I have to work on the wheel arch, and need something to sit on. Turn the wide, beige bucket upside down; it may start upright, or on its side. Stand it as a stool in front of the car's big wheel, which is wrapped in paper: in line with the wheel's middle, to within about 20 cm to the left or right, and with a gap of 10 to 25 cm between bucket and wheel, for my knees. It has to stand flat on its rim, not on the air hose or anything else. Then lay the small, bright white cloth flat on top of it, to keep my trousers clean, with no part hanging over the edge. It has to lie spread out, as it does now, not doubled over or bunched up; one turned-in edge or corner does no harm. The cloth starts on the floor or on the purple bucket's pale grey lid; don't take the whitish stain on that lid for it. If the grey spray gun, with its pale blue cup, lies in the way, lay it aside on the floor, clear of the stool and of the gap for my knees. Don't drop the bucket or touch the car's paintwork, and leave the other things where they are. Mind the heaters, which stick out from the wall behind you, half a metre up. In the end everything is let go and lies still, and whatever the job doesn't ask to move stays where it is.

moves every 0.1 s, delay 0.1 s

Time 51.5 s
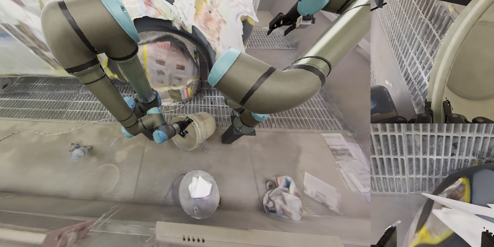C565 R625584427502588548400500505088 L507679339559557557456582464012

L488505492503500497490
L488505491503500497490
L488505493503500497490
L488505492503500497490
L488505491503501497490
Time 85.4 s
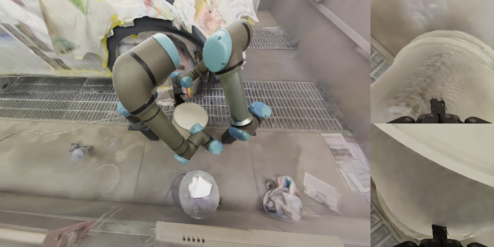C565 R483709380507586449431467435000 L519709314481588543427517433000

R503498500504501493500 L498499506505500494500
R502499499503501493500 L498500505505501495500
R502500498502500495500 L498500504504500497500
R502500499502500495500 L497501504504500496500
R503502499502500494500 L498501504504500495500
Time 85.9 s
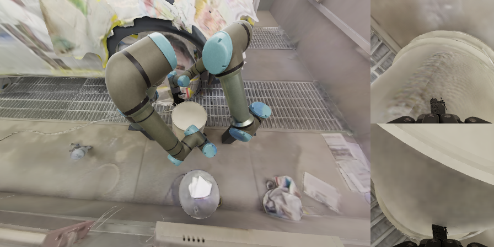C565 R483707381515588455428478434000 L519708315490587549429528435000

R502501498502500495500 L498501504503500496500
R502502497500500497500 L499501503
R502501497 L498501502
R502501497 L498501503
R502501497 L498501503
R502501497 L498501503
R502501497 L498501503
R502501497 L498501503
R501502498 L497501504
R499502498499499499500 L497502505
R495503499499498499500 L495503508501498501500
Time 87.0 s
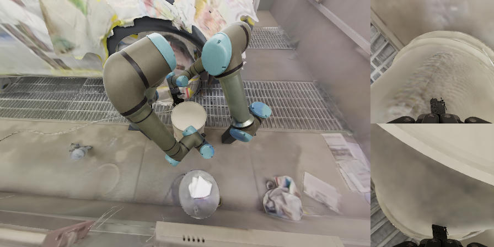C565 R483707382518588457427483434000 L519708315493586551430533436000

R492504500499496499500 L495504509501497500500
R489505501500496499500 L493506512501496500500
R487506502500496499500 L492507513501496501500
R490505501499497499500 L494505511501496501500
R491505501499496500500 L493505511501496501500
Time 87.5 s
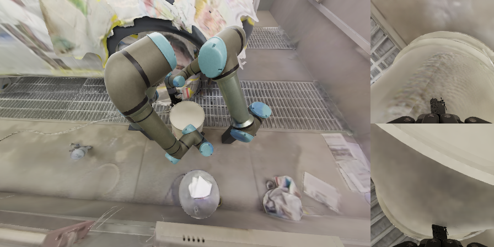C565 R478709383521588458430484430000 L517710319491586550434533433000

R490505501499496500500 L493506511501496501500
R487506501500496500500 L492507513501496501500
R487506501499496499500 L492507513501496501500
R487506502499495499500 L491506513501496501500
R487506502499495499500 L491507514501495501500
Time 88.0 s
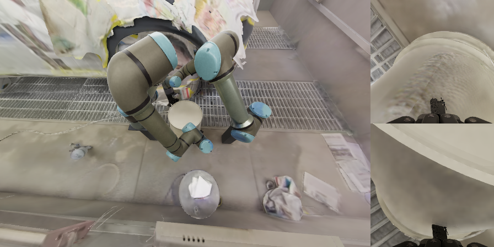C565 R472710385523588459434483426000 L515711323488586550438533429000

R491505501499497499500 L493505511501497501500
R491505501500497499500 L493505511501497500500
R490505501499496499500 L492505511501497501500
R487506502500495499500 L491506513501495501500
R491505500499497499500 L492505511501496501500
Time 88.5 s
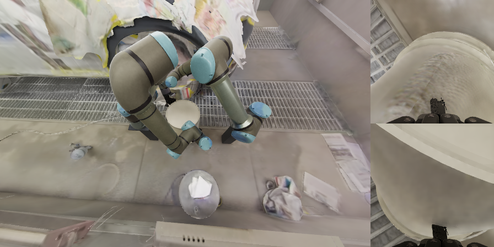C565 R466712386526588461439483423000 L512713327485586550442533426000

R490505501500497499500 L491506512501497501500
R489505501499497499500 L491506512501497500500
R487506502499495499500 L490506514501496501500
R491506501499497500500 L492505511501496501500
R491506501499497500500 L492505511500496501500
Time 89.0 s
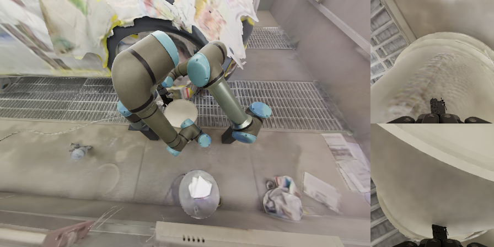C565 R460713388528588462443483420000 L509715331483586549446533423000

R489506502499497499500 L491506512500496501500
R487506503499495499500 L489506514501496501500
R492505501500497499500 L492504510
R492505501500497500500 L492504510501498501500
R491506501 L492505511500498500500
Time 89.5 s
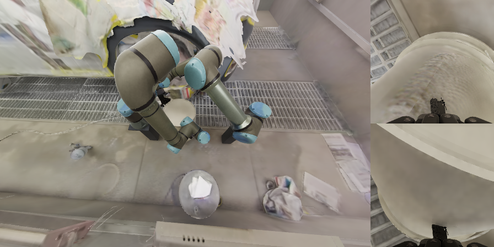C565 R455715389529588463447483417000 L507717335480586548450533420000

R489506503499497499500 L490506513501497501500
R494505501 L492505509
R495505501499498499500 L492505508501498501500
R495506500500498499500 L492505508
R494507502 L491506509500498501500
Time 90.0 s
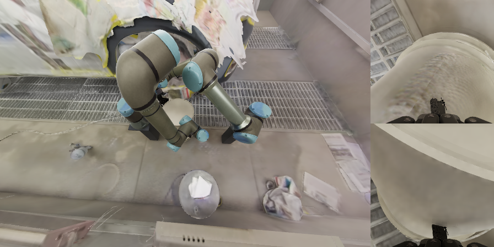C565 R451717391531588464449483415000 L504718338479586547452533419000

R495506501500498499500 L492505508
R496506501 L493505507
R497506501 L493505507501499501500
R498507501 L493506506
R498506501 L493506506
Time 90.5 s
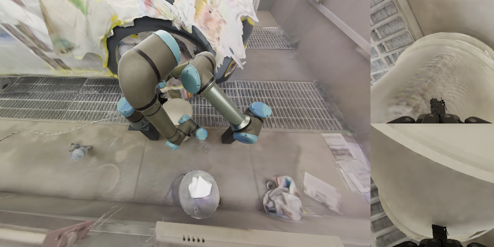C565 R448719392531588465451484414000 L502720340478586546454533418000

R499505500 L494505505
R500505500 L494504505
R500505499 L495504504
R500506500 L494505504
R500505499 L495505504
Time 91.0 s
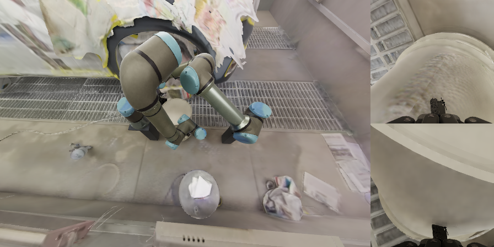C565 R447720393531588465451484414000 L501722341478586546454533418000

R500505499 L495504504
R501505499 L496504503
R502505499 L496504503
R502505498 L496504503
R502505498 L496504503
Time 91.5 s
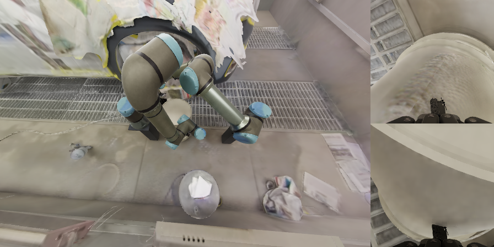C565 R446721393531588465451484414000 L501723342478586546454533418000

R502506498 L497504503
R502505498 L497503503
R502505498 L497503503
R502504498 L497504503
R502505498 L497504503
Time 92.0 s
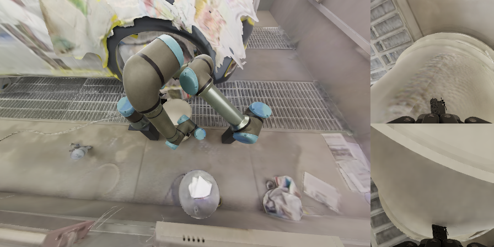C565 R446722393531588465451484414000 L501724342478586546454533417000

R502505498 L497504503
R502505498 L497503503
R502505498 L497504503
R502504498 L497503503
R503504499 L496502503
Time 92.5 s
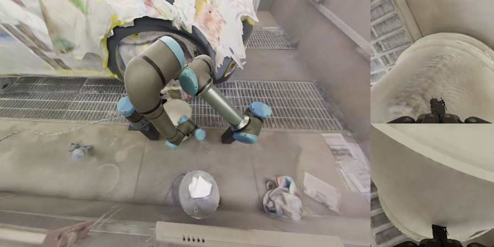C565 R446723393531588465451484414000 L501725342478586546454533417000

R503503499 L496501503
R503503499 L496501503
R503503499 L497501503
R503503499 L497501503
R503503499 L497501503
R503503499 L497501503
R499501502499499499533 L501500499501500501540
R495500505499499499533 L506499495501500501540
R493499507499499500533 L509499493501500500540
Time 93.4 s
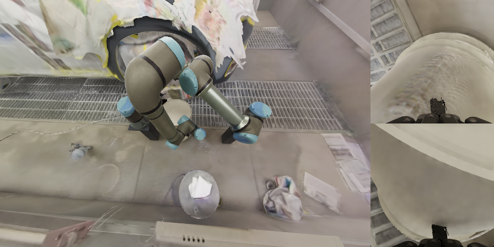C565 R445723393532588465451483414007 L501725341477586547454533418007

R495494505500500500520 L509498491500500500540
R497489503500500500507 L507498491500500500540
R498485501 L507497489500500500540
R497483502 L508497489500500500536
R497483501 L508497489500500500523
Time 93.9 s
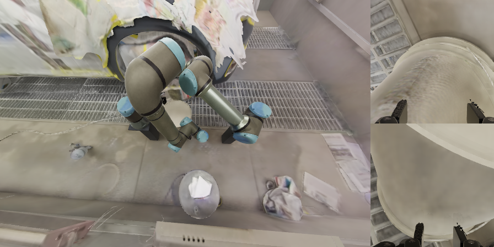C565 R444719395532588464452483414034 L504724338477585547454533418072

R498488502 L506498492500500500510
R496488502501500502500 L502498492501501499500
R496487501502500503500 L499498491501503498500
R494484501503500504500 L499497489501504497500
R494484501503500504500 L498497490500504497500
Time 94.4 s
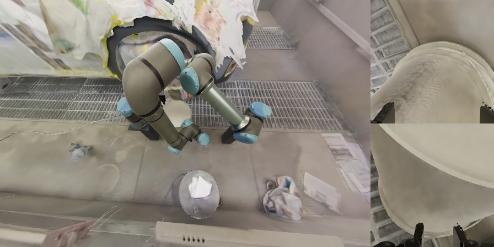C565 R442713395530589466452483414034 L506723334479585548453534419088

R494485502503501505500 L499496490500504497500
R495485502502501505500 L498496489501504498500
R495486501502500504500 L499497490501503498500
R495486502503500504500 L495497490501504497500
R494486501504500505500 L492497490501505496500
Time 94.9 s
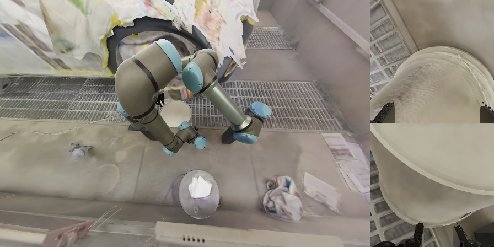C565 R440706395524592469453483414034 L505721329485586550449537422088

R493485501504501507500 L489496489501507496500
R493485501503501507500 L490496489501507496500
R493485501503501507500 L490496489501507496500
R494487501503501506500 L491496489501506496500
R495489501503501505500 L489497490501505497500
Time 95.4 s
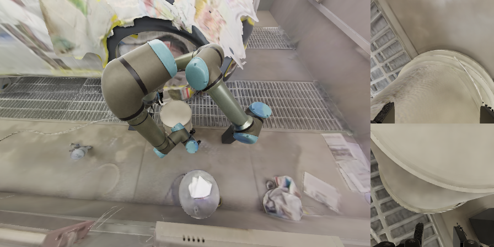C565 R437700395515595474453483413034 L500719324496585552444541428088

R496490500503501505500 L488497491501505497500
R496490500503501505500 L487497491501505497500
R496490499502501505500 L488497492501505497500
R495490500502501504500 L487497491501505498500
R495490500502501505500 L487497491501505498500
